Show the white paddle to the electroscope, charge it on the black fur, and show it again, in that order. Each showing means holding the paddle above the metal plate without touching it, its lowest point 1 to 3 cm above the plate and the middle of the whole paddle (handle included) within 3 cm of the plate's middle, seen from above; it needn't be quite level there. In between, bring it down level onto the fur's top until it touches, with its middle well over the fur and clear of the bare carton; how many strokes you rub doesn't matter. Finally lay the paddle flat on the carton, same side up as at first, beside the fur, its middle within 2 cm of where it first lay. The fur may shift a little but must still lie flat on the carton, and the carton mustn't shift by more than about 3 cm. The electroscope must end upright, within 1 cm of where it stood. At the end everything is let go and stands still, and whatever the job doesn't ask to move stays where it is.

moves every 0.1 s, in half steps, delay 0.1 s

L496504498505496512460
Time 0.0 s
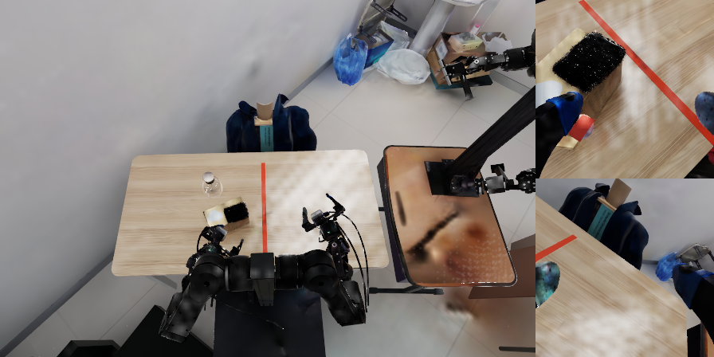C561 R543772368472511595581449529094e560758268 L463794349553551568580497440095e426753259

L490506499510492525460
L492506495512490527462
L492508493512488529482
L493510491512486531493
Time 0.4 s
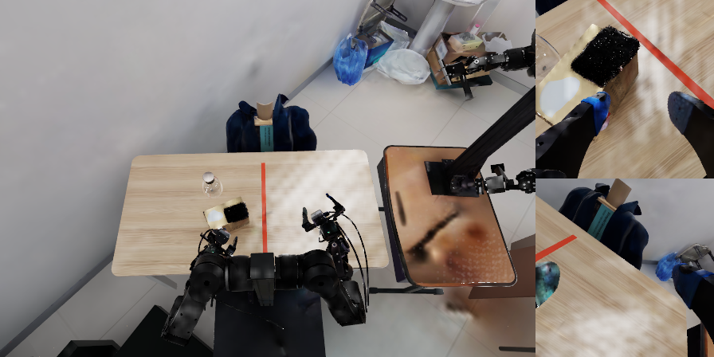C561 R543772368472511595581449529094e560758268 L460796349536555575582520446044e429752256

L492510493512488531500
L492510493512488531500
L490510493514488531500
L491510491512486531500
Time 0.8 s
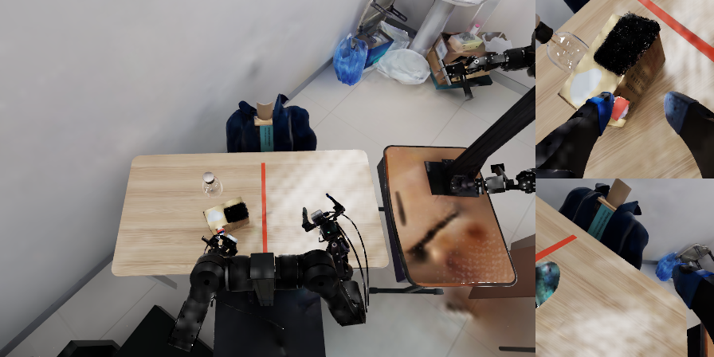C561 R543772368472511595581449529094e560758268 L457797348516553583577546456043e434752253

L491514491512486531500
L491514491512488531500
L491518491510488531500
L491516491512486533500
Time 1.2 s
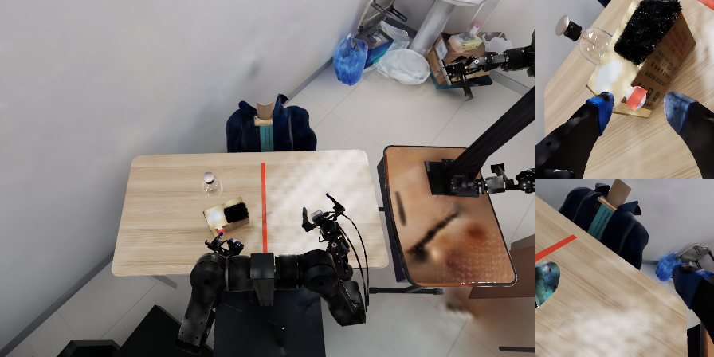C561 R543772368472511595581449529094e560758268 L454799347496546588566568468043e440753251

L490514493512486531500
L496512498507492517500
L496510498507492517500
L492508497510490527500
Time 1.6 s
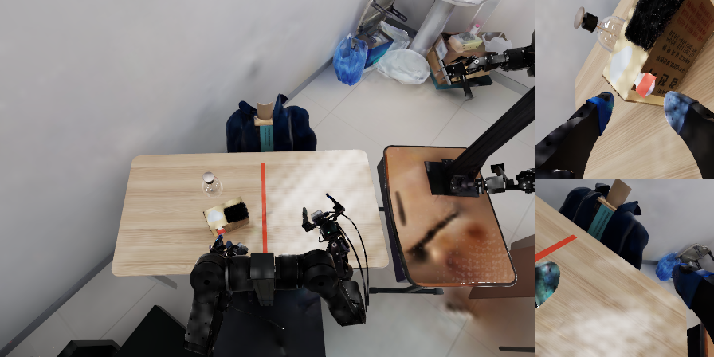C561 R543772368472511595581449529094e560758268 L451800346481538591554581477043e445754251

L496510496507492519500
L496510498507494517500e509512509
L494508500510492523500e511516513
L498508500505496514500
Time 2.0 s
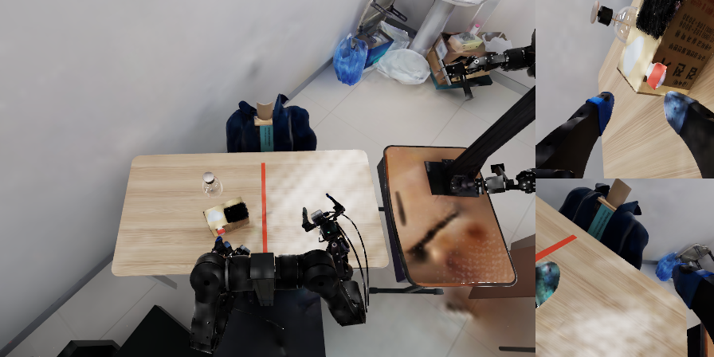C561 R543772368472511595581449529094e560758268 L449801345472529591542589484043e448756252

L504506502
L504500502
hold
hold
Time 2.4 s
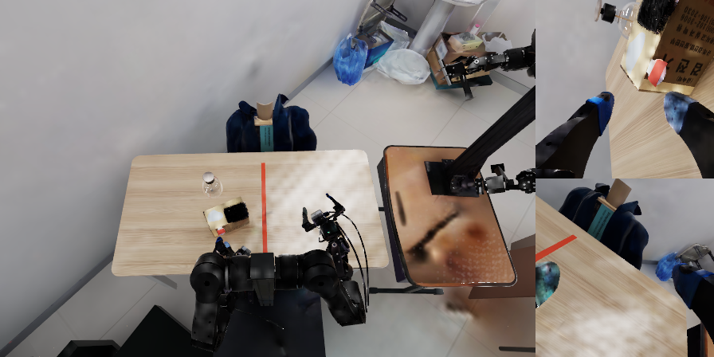C561 R543772368472511595581449529094e560758268 L449802345470527591539591486043e449758253

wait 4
L498510504503502510500
L497518508504506522500
L495528512504508530500
L491528513506508532500
L489530517506508532500e483530537
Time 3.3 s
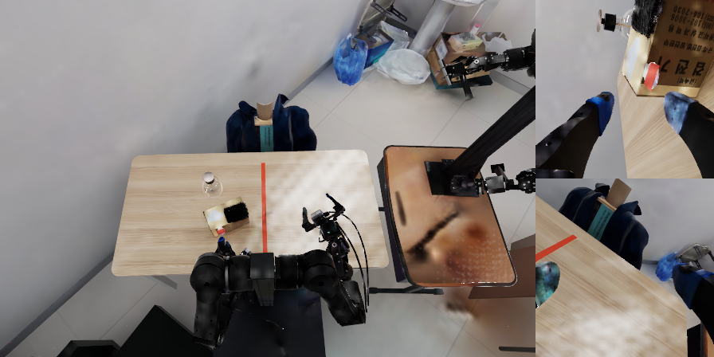C561 R543772368472511595581449529094e560758268 L450806347471518594520597488043e449761257

L488528521506506532500e479530543
L494518534504508524500
L491508541503506512500
L492500529504502506500
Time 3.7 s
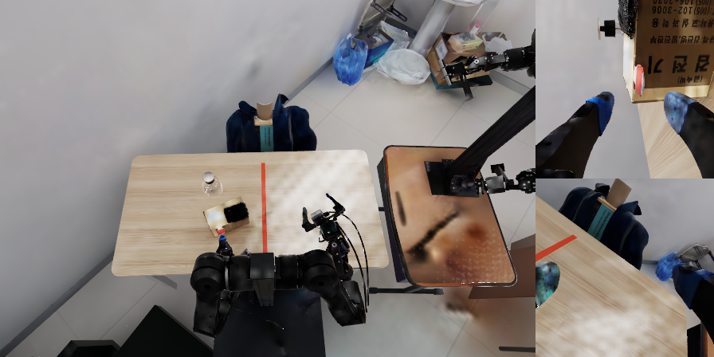C561 R543772368472511595581449529094e560758268 L448810351472511595504599490043e448766263

L490500523e470510524
L490502523e466508526
L494498528
L493500516
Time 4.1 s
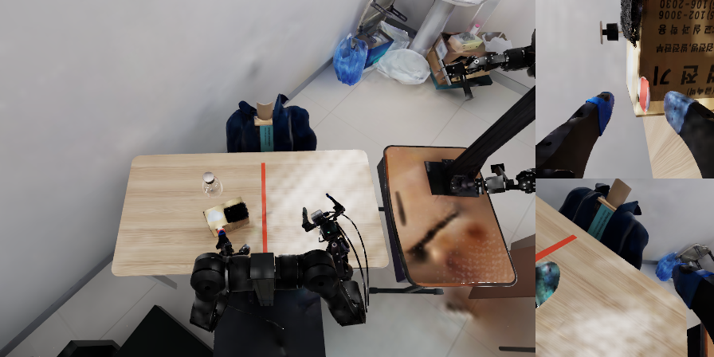C561 R543772368472511595581449529094e560758268 L447809356472509596503600491043e444768267

L496498506498502502460
L498496500498502500460
L498488500500502500473e476494502
L498488498500500502493e472494502
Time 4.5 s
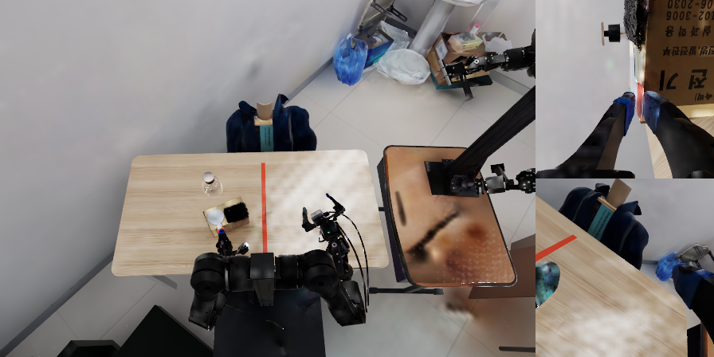C561 R543772368472511595581449529094e560758268 L447808357472509596503600491003e442768268

L498486500
L498484502
L498488500
L498498498
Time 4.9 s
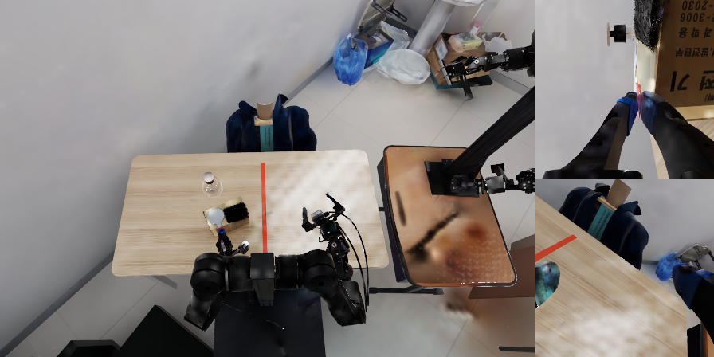C561 R543772368472511595581449529094e560758268 L447806358472509596503600492003e440767268

L496502498
L496502498
L496500498
hold
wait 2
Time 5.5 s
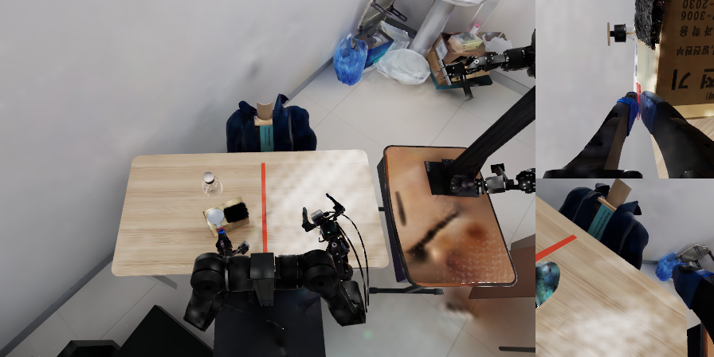C561 R543772368472511595581449529094e560758268 L447806357472509596502600491003e439767268

hold
L500478504498502500498
L500456506496504498498
L492430523496506498498
L489420539494508500498
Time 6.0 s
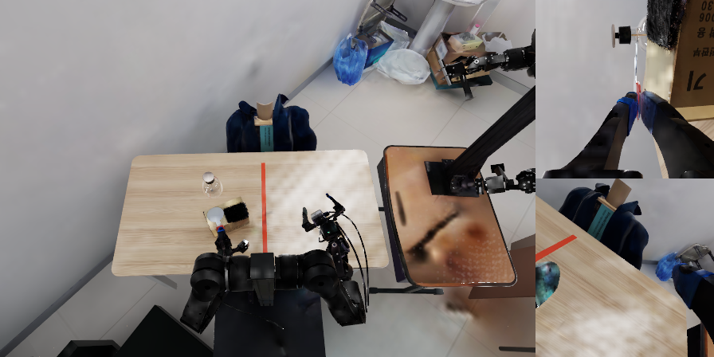C561 R543772368472511595581449529094e560758268 L447799359474514596503599486003e435765267

L486428555498510500498e448490526
L486446561500508500498e455498541
L485456565500508502498
L485464571502506500498
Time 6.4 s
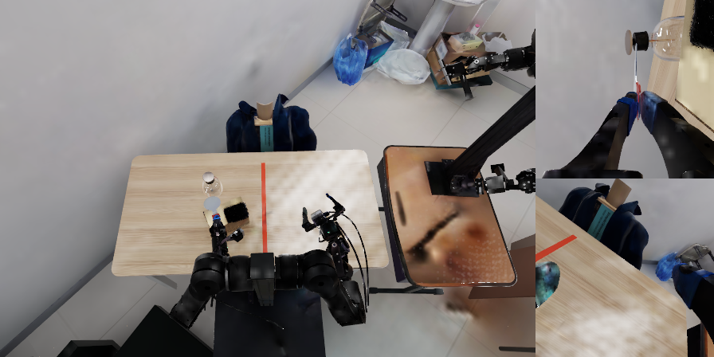C561 R543772368472511595581449529094e560758268 L444791368479518596503598482003e428763271

L480472577
L478480577502502502498
L476486578
L476488578
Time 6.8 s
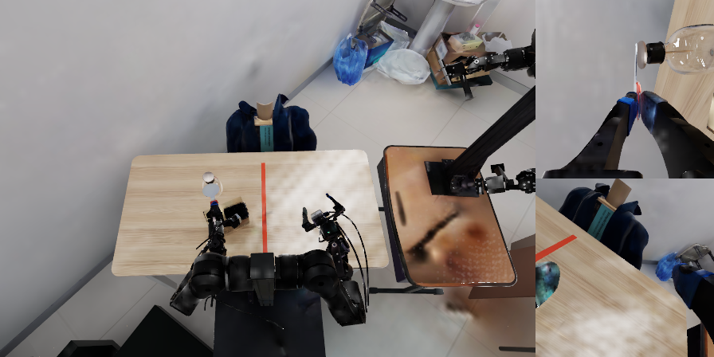C561 R543772368472511595581449529094e560758268 L441787383482519596502598481003e427766282

L477490574504500500498
L486490549
L489494541
L493500542
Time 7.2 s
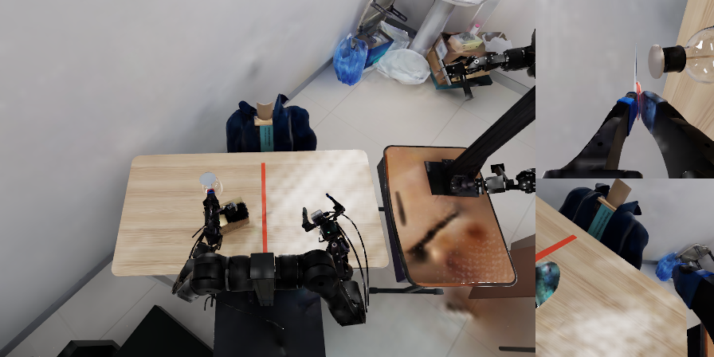C561 R543772368472511595581449529094e560758268 L437786394482518597501598482003e427768290

L491500541
L496498534
L500500522
L503500518
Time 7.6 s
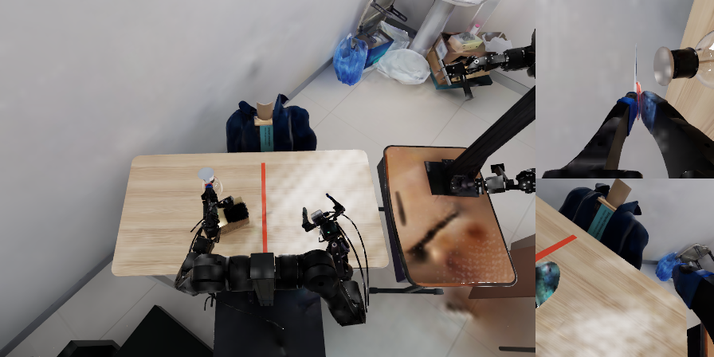C561 R543772368472511595581449529094e560758268 L435786400481517597501598482003e428769295

L501502518
L501502518
L501502518
L503502516
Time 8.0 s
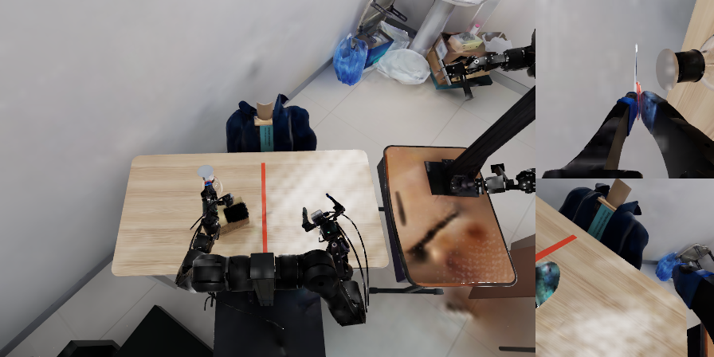C561 R543772368472511595581449529094e560758268 L434787403481518597501598482003e428769298

L501502516
L503500512
L503500508
L506500504
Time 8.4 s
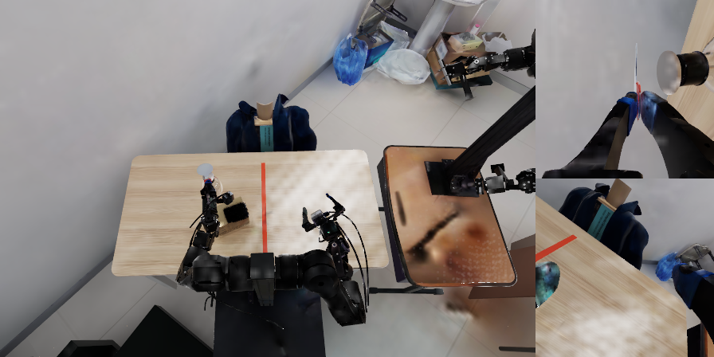C561 R543772368472511595581449529094e560758268 L434787405481518597501598482003e429769300

L506500502
L506500502
L506500502
L504500502
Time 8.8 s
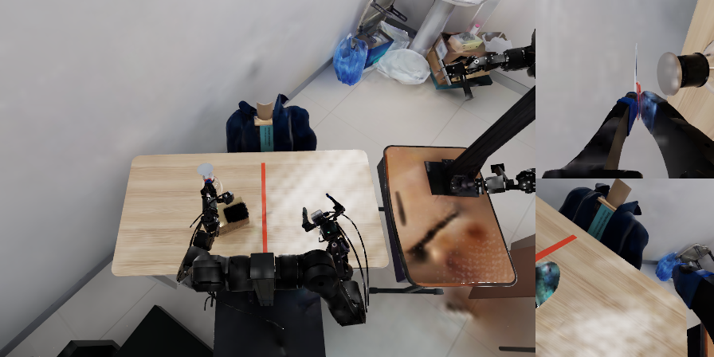C561 R543772368472511595581449529094e560758268 L434787405482518597501598482003e429769300

hold
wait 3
L500504500
L500506500
L500510500
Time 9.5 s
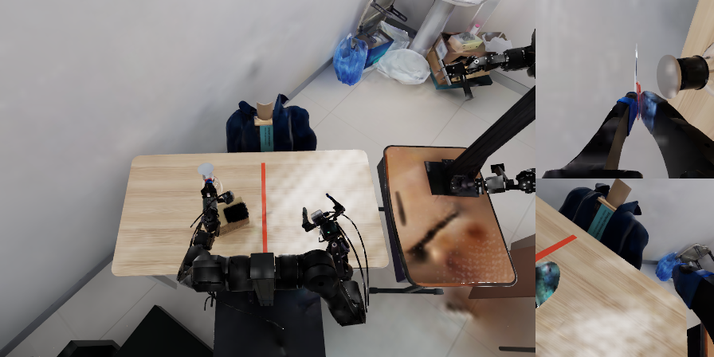C561 R543772368472511595581449529094e560758268 L434788405482518597502598482003e429769300

L500508500
L500508498
hold
hold
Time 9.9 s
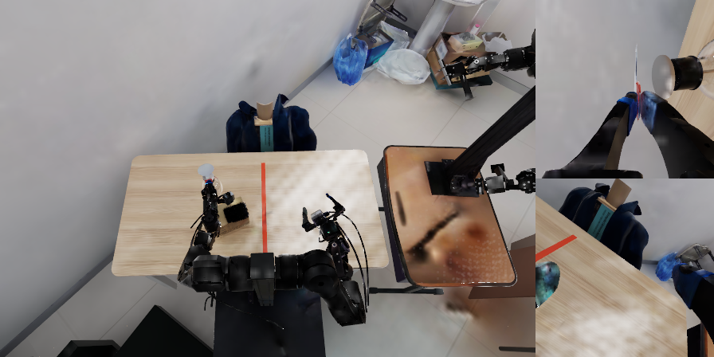C561 R543772368472511595581449529094e560758268 L434789405482518597503598482003e430769300

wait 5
L511488487
L522474472
L535476454500504500498
L538488443
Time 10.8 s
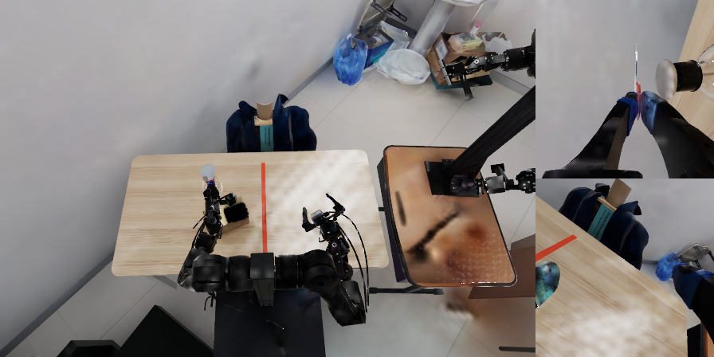C561 R543772368472511595581449529094e560758268 L439785401483517597503599484003e430769296

L536498442500502502498
L540502441
L543502439500502500498
L547500437
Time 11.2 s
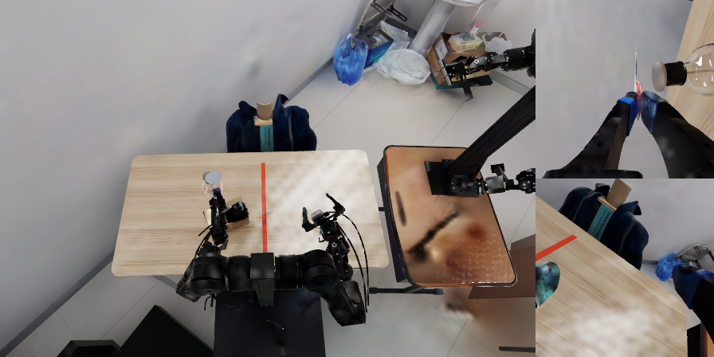C561 R543772368472511595581449529094e560758268 L447784390483515597501599484003e430769288

L547508437502504498498
L547510437
L545516437500504498498
L544524441504504496498
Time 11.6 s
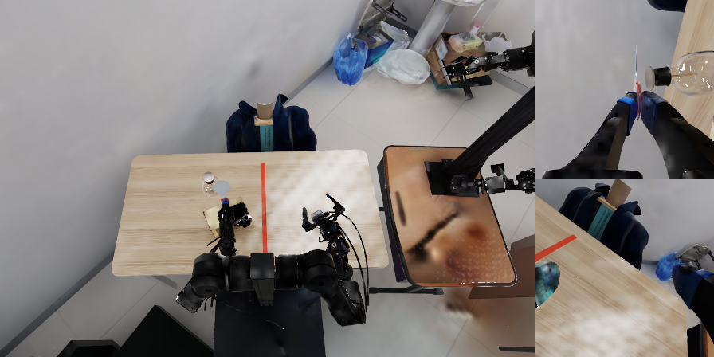C561 R543772368472511595581449529094e560758268 L456785378486513598500599487003e432769280

L540538443504504498498
L536550446502506500498e499496488
L527556456502506500498e496500502
L520556469504506502498
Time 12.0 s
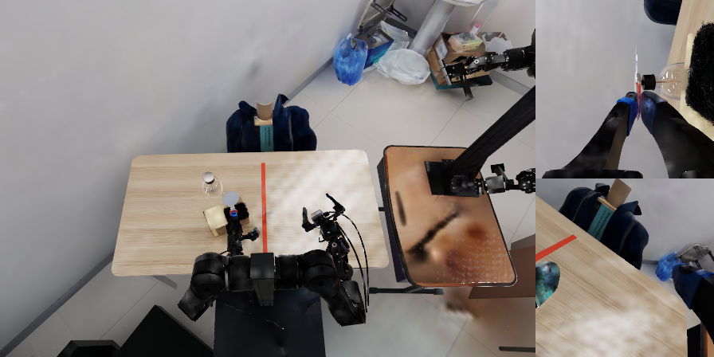C561 R543772368472511595581449529094e560758268 L463791369489508599502600492003e433768276

L512550479504504502498
L507528488
L504522496e497504520
L504522498502500500498e494506526
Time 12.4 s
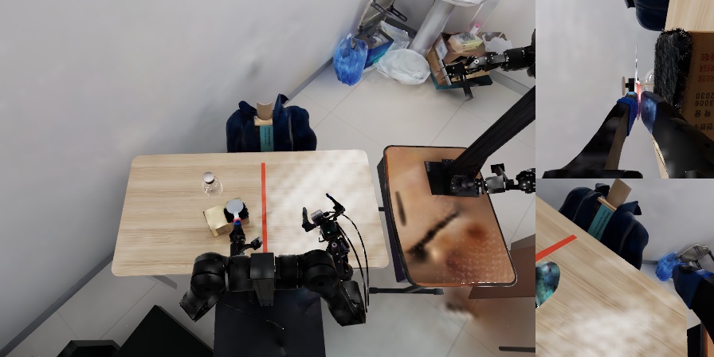C561 R543772368472511595581449529094e560758268 L466799364492506599502600494003e434769277

L502526498
L496516502
L496514502
L498512502
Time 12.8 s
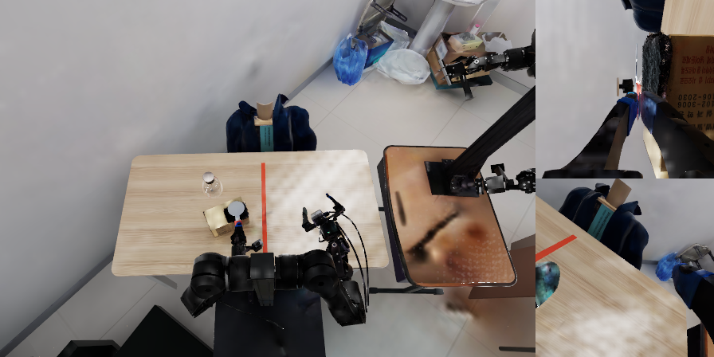C561 R543772368472511595581449529094e560758268 L466803364493506600501600494003e434770280

L498514502e497504520
L500514502e494504524
L498514504
L494514502502500504498
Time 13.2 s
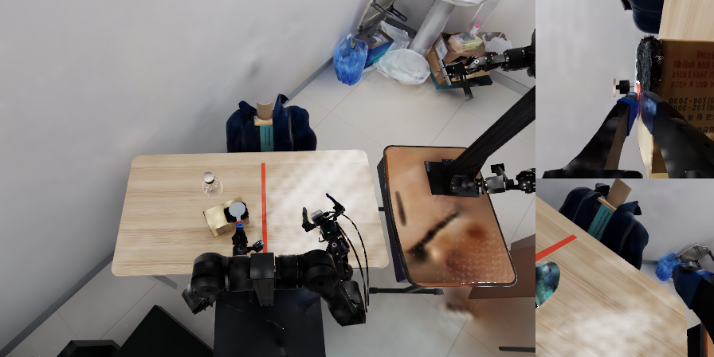C561 R543772368472511595581449529094e560758268 L467805364493505600502600495003e435771282

L494510500
L494508500
L494506500
L496506500
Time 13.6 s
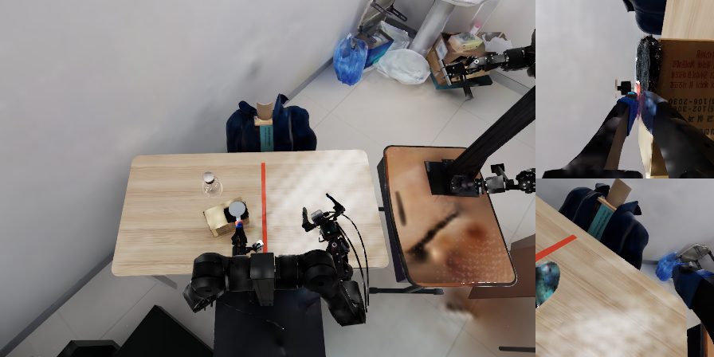C561 R543772368472511595581449529094e560758268 L467806364493503600500600497003e435771283

L496506500
L494506500
L496506500
L496506500
L496506500
L496504498
L498504498
hold
L506502500
L514498505
L518498505
L520500505
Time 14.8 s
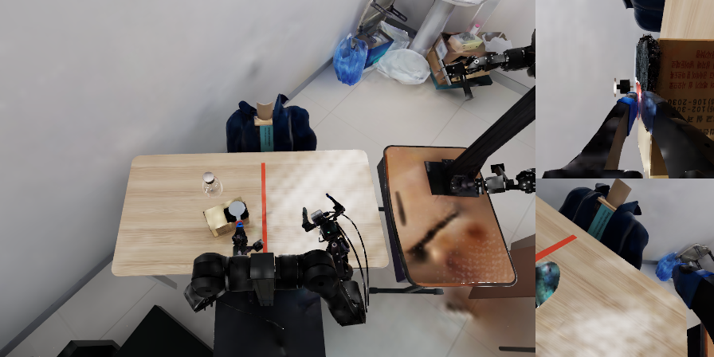C561 R543772368472511595581449529094e560758268 L467806365491504600500600496003e435771284

L504500498e487498515
L491500491e473492512
L479498488
L469500486
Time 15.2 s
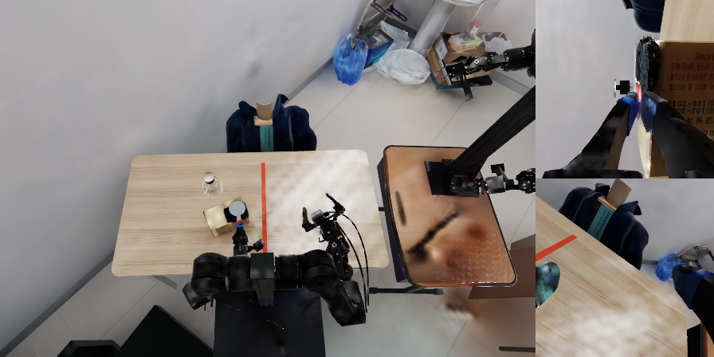C561 R543772368472511595581449529094e560758268 L466806364492504600500600496003e434771285

L490500493
L514500503
L527500508
L535500511
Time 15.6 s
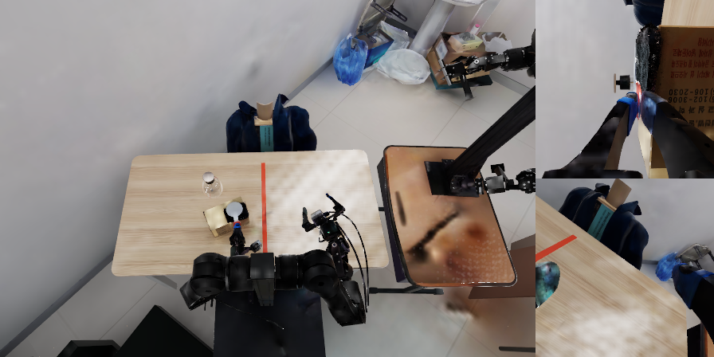C561 R543772368472511595581449529094e560758268 L465806364490504599500600496003e433770285

L520500501
L500498494e483494509
L489494489e471488508
L483492491
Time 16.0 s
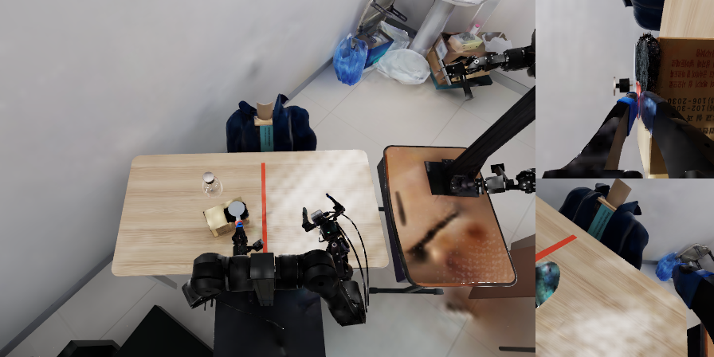C561 R543772368472511595581449529094e560758268 L466806364492504600500600496003e433770287

L486492495
L488478495
L490462493
L494466496
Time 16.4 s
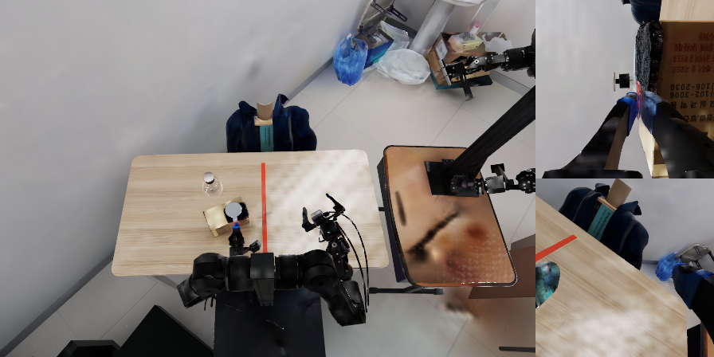C561 R543772368472511595581449529094e560758268 L463804362491507599499600493003e429769286

L504476502506504496498
L506484504506504496498
L506482504506504496498
L506482504506504496498
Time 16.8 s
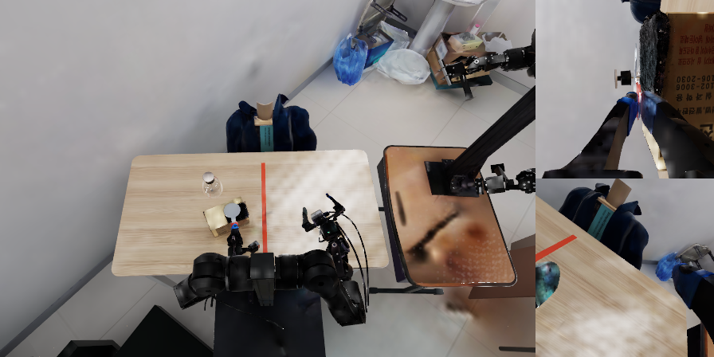C561 R543772368472511595581449529094e560758268 L462804362491508599499600492003e427768286

L508482505508504497498
L506488504506502498498
L504492502
L502494502
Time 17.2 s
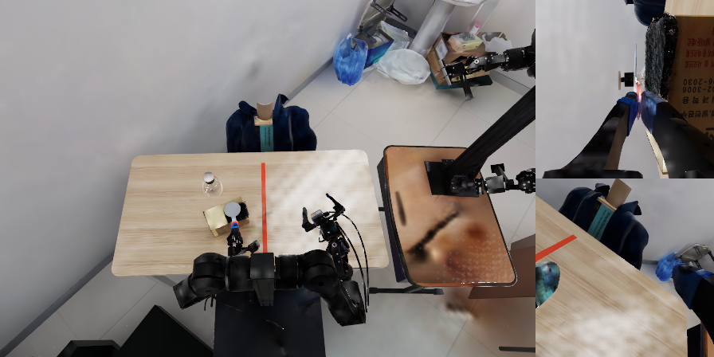C561 R543772368472511595581449529094e560758268 L463802362492506600500600494003e427767286

L502496502
hold
hold
L494480502498498500498
L486460505494496500498
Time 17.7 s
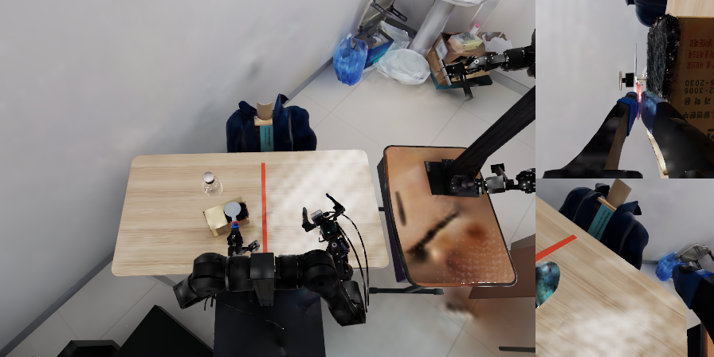C561 R543772368472511595581449529094e560758268 L463800363492505600500600495003e425766286

L474440526490494499498
L467430546488492499498
L466432558494494500498
L468446560496494500498
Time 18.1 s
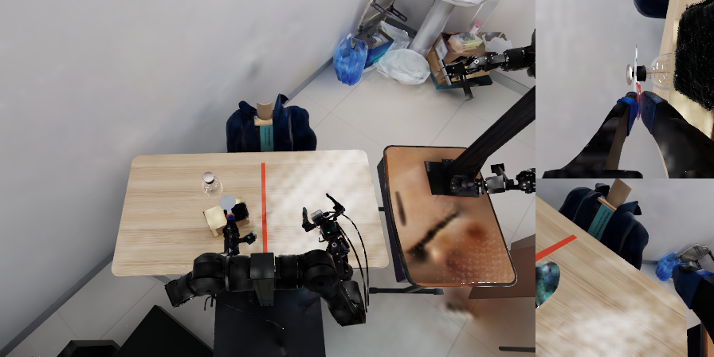C561 R543772368472511595581449529094e560758268 L457789370487514598503599486003e420763288

L468462556496494502498
L466470560
L461484563500498502498
L457492561
